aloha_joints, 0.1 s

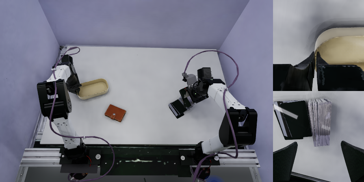R joints 0 88 60 -45 -9 -25, 295 -287 72, 29 17 -94, 46 -89 -2, 86. L joints 12 112 80 -47 -2 -11, 363 383 35, 18 8 -98, 39 -92 0, 2. Camera -165 54 957, 51 -3 -86, 1 -100 4
[0.212, 1.962, 1.403, -0.824, -0.039, -0.188, 0.03, 0.009, 1.538, 1.040, -0.777, -0.157, -0.431, 0.99]

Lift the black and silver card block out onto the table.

[0.193, 1.983, 1.389, -0.691, 0.023, -0.168, 0.47, -0.030, 1.543, 1.073, -0.772, -0.289, -0.468, 1.00]
